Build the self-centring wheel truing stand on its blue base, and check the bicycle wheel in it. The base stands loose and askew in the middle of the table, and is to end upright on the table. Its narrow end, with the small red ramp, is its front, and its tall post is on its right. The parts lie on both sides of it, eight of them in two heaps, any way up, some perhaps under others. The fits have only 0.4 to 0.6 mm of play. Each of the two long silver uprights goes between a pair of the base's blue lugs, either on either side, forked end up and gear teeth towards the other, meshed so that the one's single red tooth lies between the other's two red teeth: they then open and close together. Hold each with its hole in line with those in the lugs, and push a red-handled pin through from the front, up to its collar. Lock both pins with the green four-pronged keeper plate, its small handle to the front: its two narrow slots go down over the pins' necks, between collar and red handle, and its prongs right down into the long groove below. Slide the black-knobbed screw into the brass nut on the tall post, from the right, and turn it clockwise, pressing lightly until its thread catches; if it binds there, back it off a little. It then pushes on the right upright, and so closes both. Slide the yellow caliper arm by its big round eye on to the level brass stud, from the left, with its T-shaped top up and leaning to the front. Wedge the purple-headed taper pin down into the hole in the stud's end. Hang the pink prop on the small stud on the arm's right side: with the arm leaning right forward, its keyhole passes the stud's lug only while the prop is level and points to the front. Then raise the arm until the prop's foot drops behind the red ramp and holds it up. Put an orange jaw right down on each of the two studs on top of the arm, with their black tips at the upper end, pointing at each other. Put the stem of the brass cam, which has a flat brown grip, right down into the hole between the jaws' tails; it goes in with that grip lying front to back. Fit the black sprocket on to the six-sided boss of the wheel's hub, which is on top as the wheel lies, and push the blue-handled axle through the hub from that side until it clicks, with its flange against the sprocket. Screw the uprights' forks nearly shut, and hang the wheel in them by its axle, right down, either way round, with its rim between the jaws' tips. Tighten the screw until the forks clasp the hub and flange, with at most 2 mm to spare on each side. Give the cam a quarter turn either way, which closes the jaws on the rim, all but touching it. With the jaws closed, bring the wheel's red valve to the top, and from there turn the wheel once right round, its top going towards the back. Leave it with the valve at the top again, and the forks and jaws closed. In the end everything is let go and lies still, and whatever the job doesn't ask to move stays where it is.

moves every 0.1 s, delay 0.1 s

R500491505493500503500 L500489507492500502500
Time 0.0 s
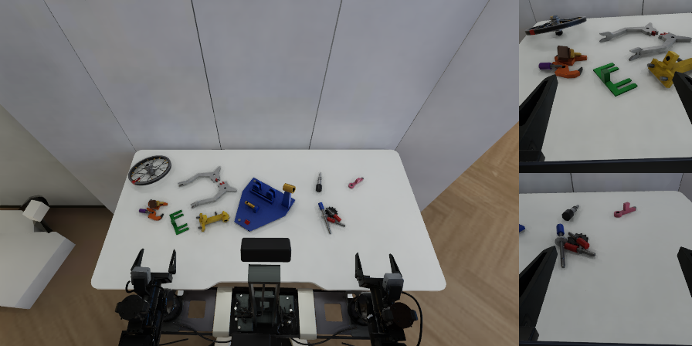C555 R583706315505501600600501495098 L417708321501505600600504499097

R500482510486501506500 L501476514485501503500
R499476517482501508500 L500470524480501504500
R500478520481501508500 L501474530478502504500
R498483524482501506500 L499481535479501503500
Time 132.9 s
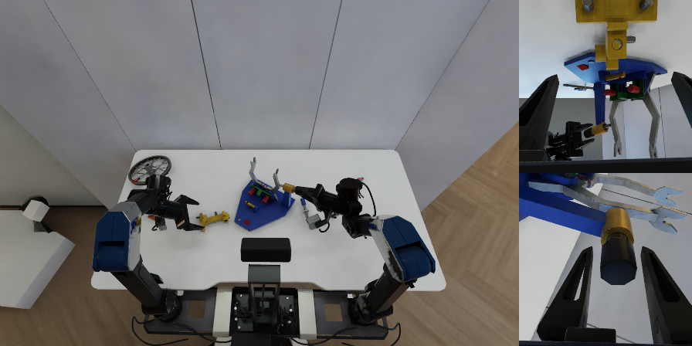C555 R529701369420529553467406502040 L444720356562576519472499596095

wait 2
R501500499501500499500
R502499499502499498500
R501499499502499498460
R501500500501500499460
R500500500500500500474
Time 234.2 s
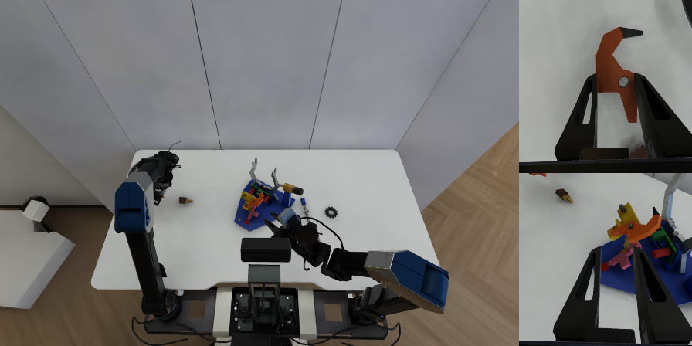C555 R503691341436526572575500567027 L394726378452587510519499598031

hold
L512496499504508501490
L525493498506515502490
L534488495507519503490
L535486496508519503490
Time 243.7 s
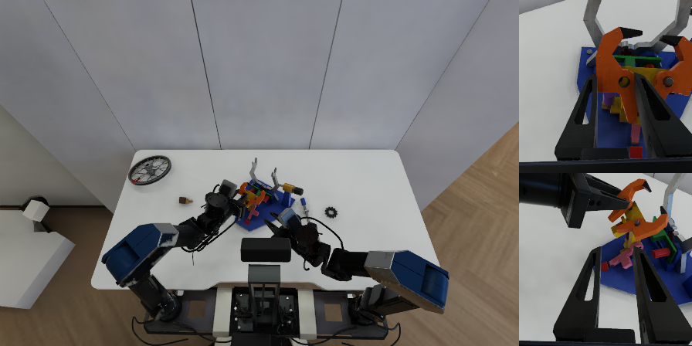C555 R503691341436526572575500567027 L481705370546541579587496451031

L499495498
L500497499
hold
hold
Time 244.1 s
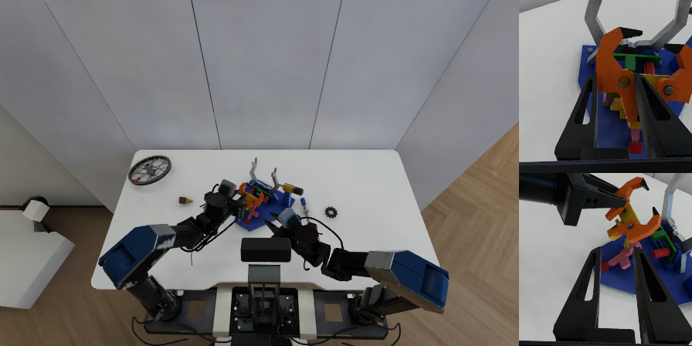C555 R503691341436526572575500567027 L481704370546541579587496451031

L500501499
L499502498500500501490
L498503497499500502490
L497503496
L498504499499500502490
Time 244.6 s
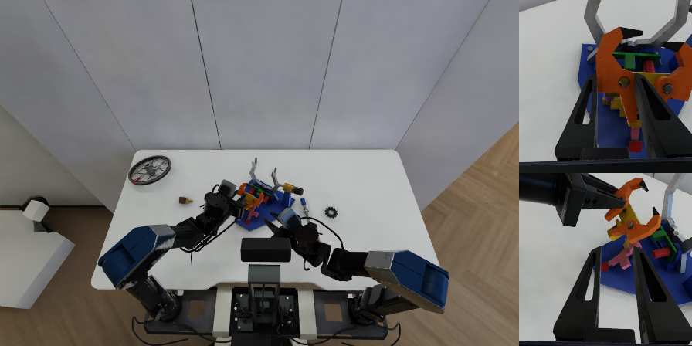C555 R503691341436526572575500567027 L481704369546542578587497451031

L499506501
L500507502
L500506502
L500507503
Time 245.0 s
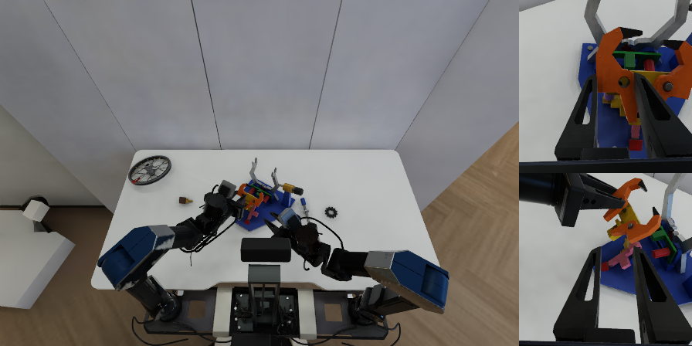C555 R503691341436526572575500567027 L481704369546541579587497450031

L501508504
L501509504
L500511504
L499510502
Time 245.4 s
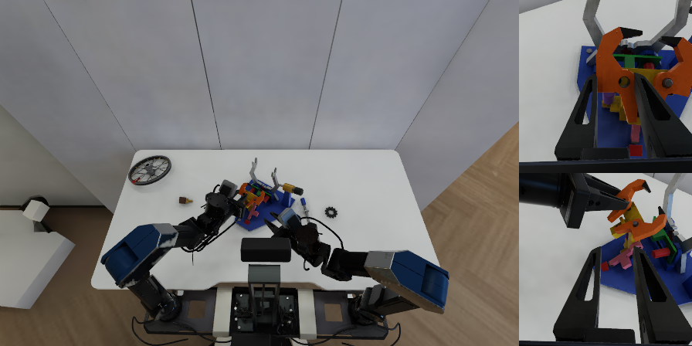C555 R503691341436526572575500567027 L482705371547539579587497450031

L498510501
L500500500500500500490
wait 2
L499502500
L498497498
L497492496
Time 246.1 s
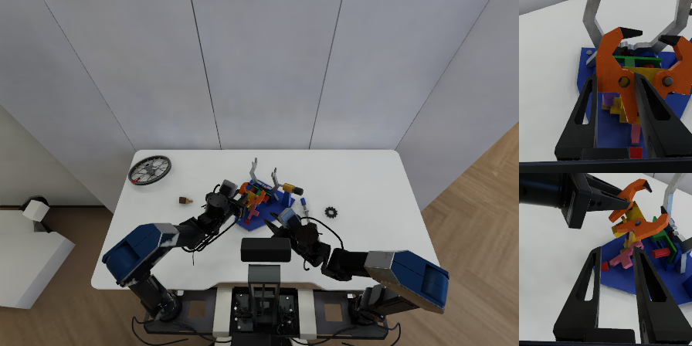C555 R503691341436526572575500567027 L482705371547539579587497450031

L498493497
L499495499
L501496500
L501497500
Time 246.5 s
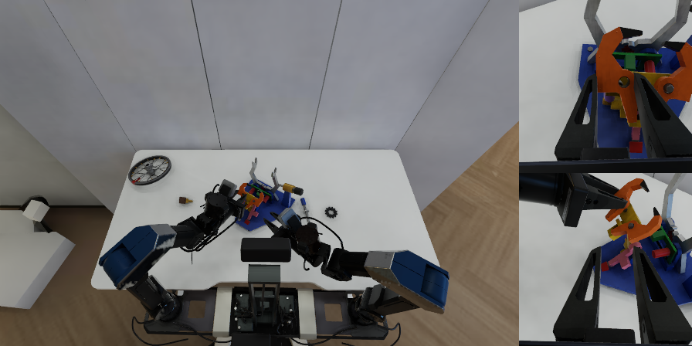C555 R503691341436526572575500567027 L481704370546541579587497450031

L501498500
hold
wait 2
L499500499
L497502498
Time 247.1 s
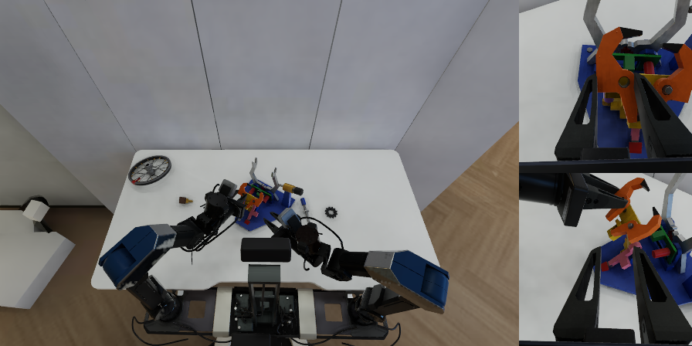C555 R503691341436526572575500567027 L481704370547541579587497450031

L496503498499499501490
L496505497
L498505499
L500506501499500501490
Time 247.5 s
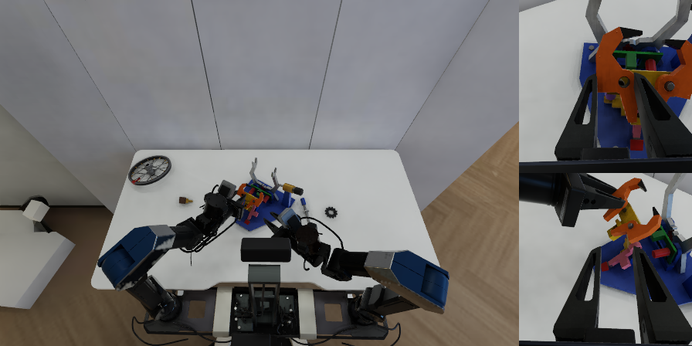C555 R503691341436526572575500567027 L480704369546541579587497451031

L500506502
L500506503
L500507503
L501508504
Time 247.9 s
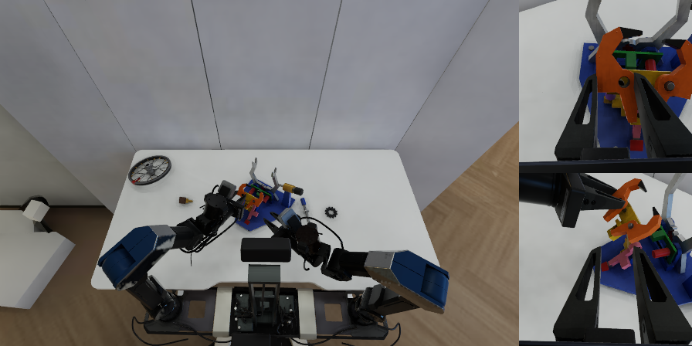C555 R503691341436526572575500567027 L481704370546541579587497451031

L501509504
L501511504
L499511503
L498510501
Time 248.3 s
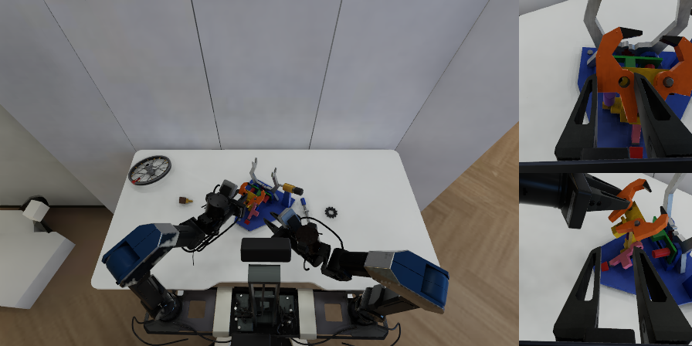C555 R503691341436526572575500567027 L482705371546539580587497451031

L500500500500500500490
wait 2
L499502500
L498498498
L497492496
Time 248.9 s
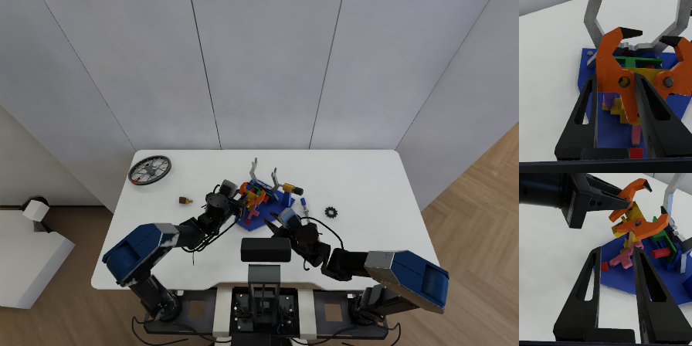C555 R503691341436526572575500567027 L482705371546539579587497451031

L498493497
L500495499
L501497500
hold
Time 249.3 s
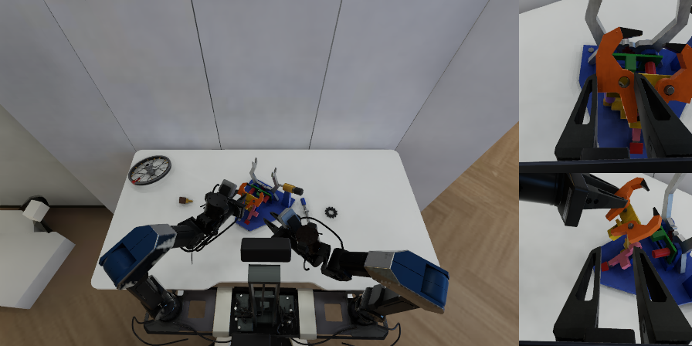C555 R503691341436526572575500567027 L481704370546541579587497451031

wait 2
L499500499
L497502498499501500490
L496503498
L496503497498501500490
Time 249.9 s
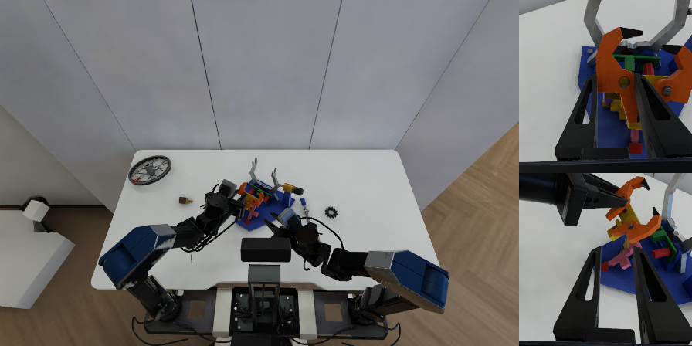C555 R503691341436526572575500567027 L481704369547540579586497450031

L497505500
L498506502498500500490
L499507503
L499506503
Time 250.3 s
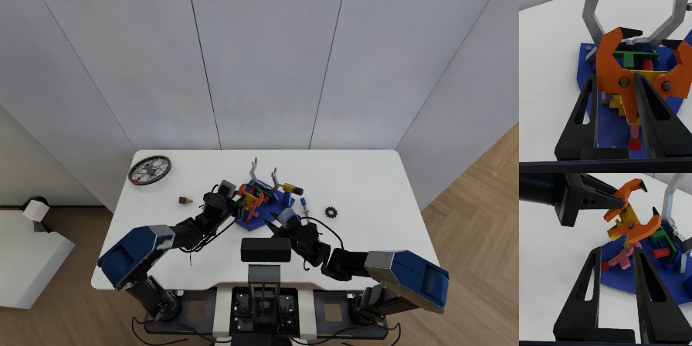C555 R503691341436526572575500567027 L481704369548541578586496449031

L500506503
L500508503
L501509503
L500511504
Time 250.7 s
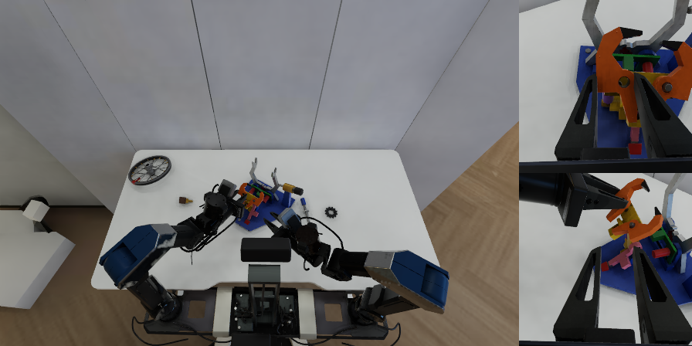C555 R503691341436526572575500567027 L482704370548540578586496449031

L499510502
L498509501
L500500500500500500490
hold
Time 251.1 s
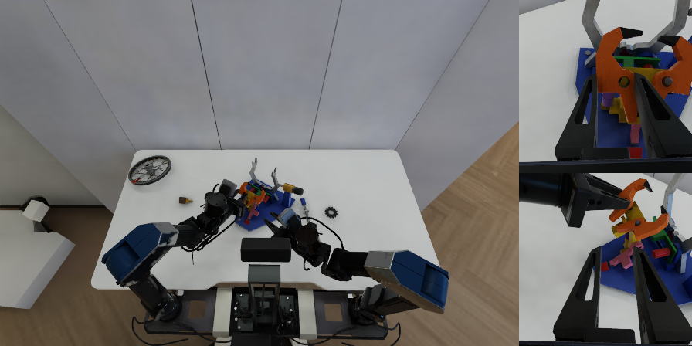C555 R503691341436526572575500567027 L482705371548539578586496449031

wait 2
L498499500497500502490
L498495500495500503490
L498496502492500505490
L498497504490499507490
L498499503493499505490
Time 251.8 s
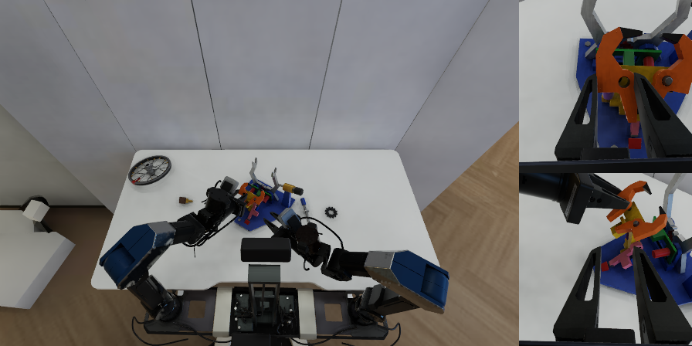C555 R503691341436526572575500567027 L481705371546549574586497449031

L499498503
hold
hold
hold
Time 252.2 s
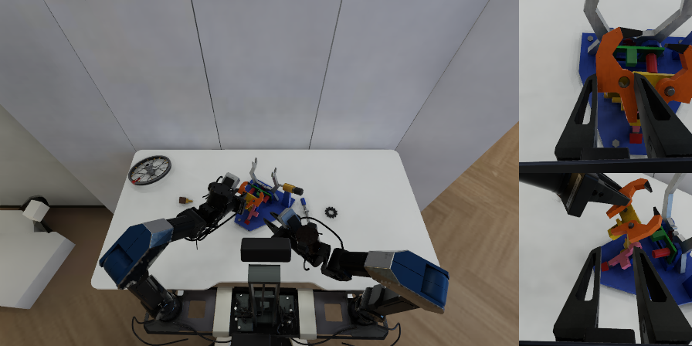C555 R503691341436526572575500567027 L481704371544553573587497450031

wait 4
L499498498501500499490
L499495496
L498495495503500498490
L498498495503501498490
L498500494504501497490
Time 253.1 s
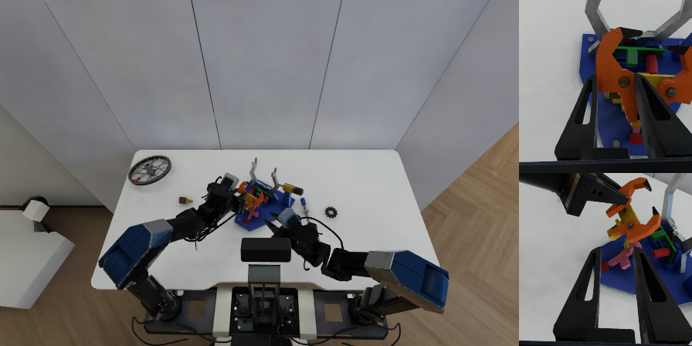C555 R503691341436526572575500567027 L481704371544551573587497450031

L498500495505501497490
L498501494505501497490
L498502494506501496490
L499501496504501498490
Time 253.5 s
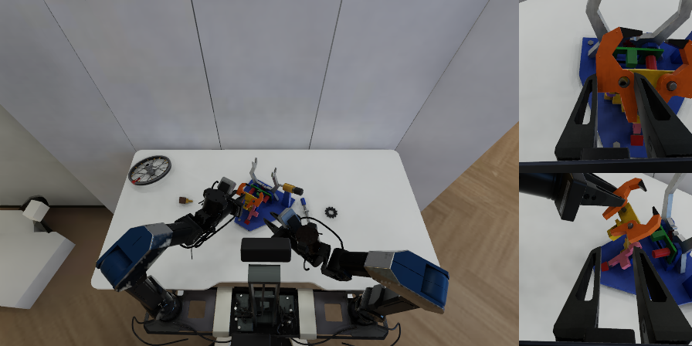C555 R503691341436526572575500567027 L480704370547543577586495449031

L500501497
L501498498
L501498498
L501498498
L501498498
L501498499
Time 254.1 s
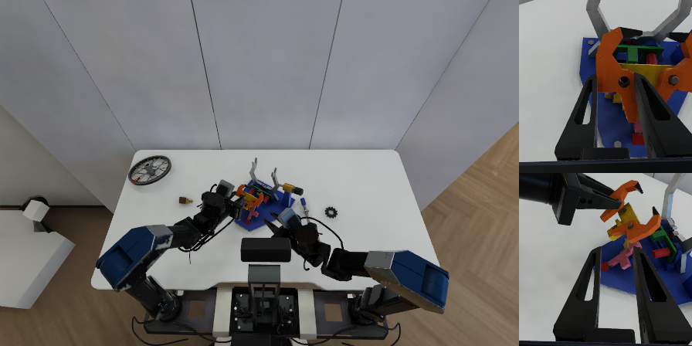C555 R503691341436526572575500567027 L479705369547543577586496449031

L501498499
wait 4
L500502501
L501505502
L500506503
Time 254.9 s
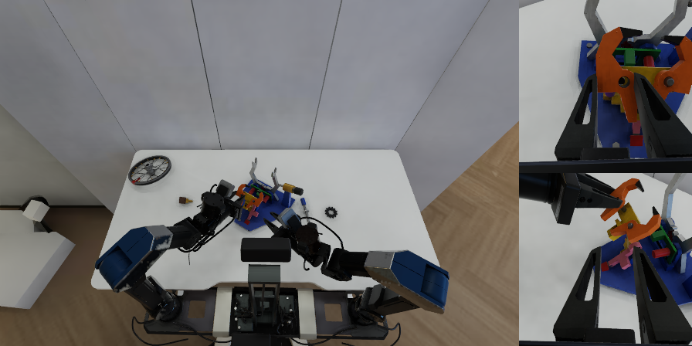C555 R503691341436526572575500567027 L480704369548541577586496449031

L500506502
L500506502
L500505502
L500506503
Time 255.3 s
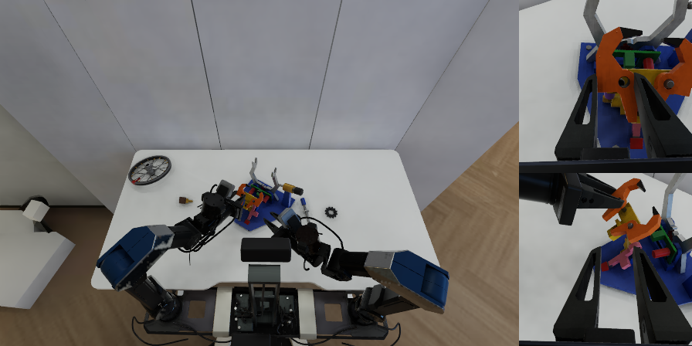C555 R503691341436526572575500567027 L480704369549541577586496448031

L500507503
L500508503
L500509503
L500511503
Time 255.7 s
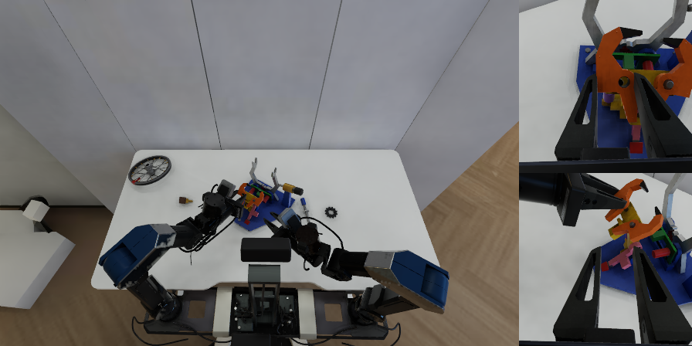C555 R503691341436526572575500567027 L481705370549540578585496448031

L499512503497499502490
L499510502497499502490
L498510501497500502490
L500500500500500500490
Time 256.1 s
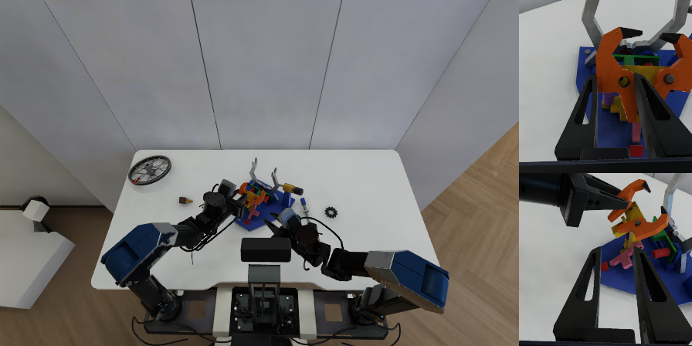C555 R503691341436526572575500567027 L481705371549539578585496448031

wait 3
L499501501
L499501502
L499500502
L499501502
L499501502
L499501502
L499501502
L499501502
hold
hold
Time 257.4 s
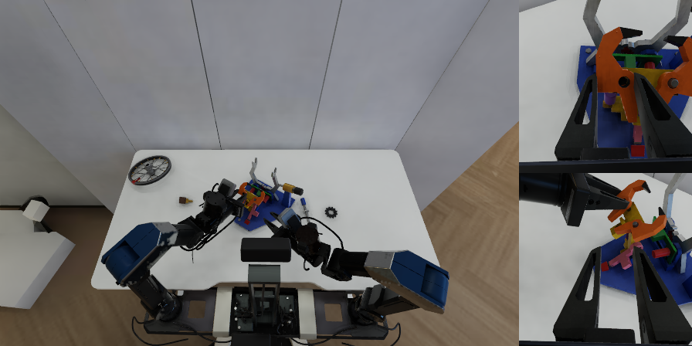C555 R503691341436526572575500567027 L481705371549540577586496448031

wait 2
L500501499
L500502499499499500490
L500503498
L500504498499499501490
L500504498
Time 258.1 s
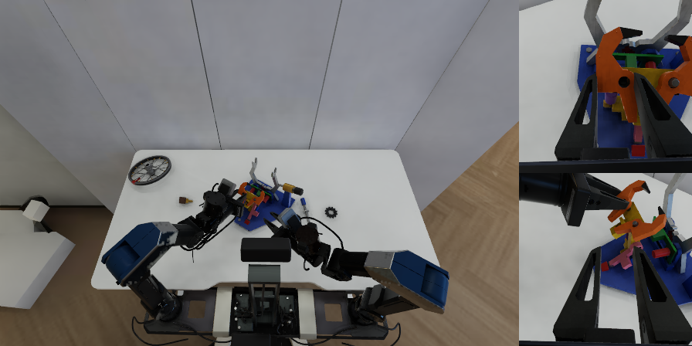C555 R503691341436526572575500567027 L481706371548541578586496449031

L500505498499499501490
L500505498
L500505498498499501490
L500504498
